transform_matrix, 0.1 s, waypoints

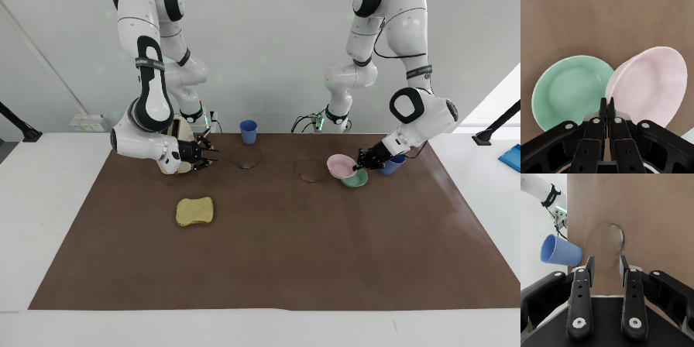R 422 -209 125, -35 73 -59, 77 -14 -62, 34. L 462 358 95, -6 -46 -88, -18 -87 47, 3. Camera 993 -35 790, -59 1 -81, 0 100 1
right matrix: 0.533 0.770 -0.350 0.422 0.674 -0.137 0.726 -0.209 0.511 -0.623 -0.592 0.125; gripper: 0.034
left matrix: 0.982 -0.179 -0.060 0.462 -0.186 -0.866 -0.464 0.358 0.031 0.467 -0.884 0.095; gripper: 0.003

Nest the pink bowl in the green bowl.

right matrix: 0.419 0.834 -0.359 0.370 0.737 -0.082 0.670 -0.179 0.530 -0.546 -0.649 0.130
left matrix: 0.977 -0.191 -0.094 0.466 -0.213 -0.869 -0.448 0.403 0.004 0.457 -0.889 0.096; gripper: 0.000
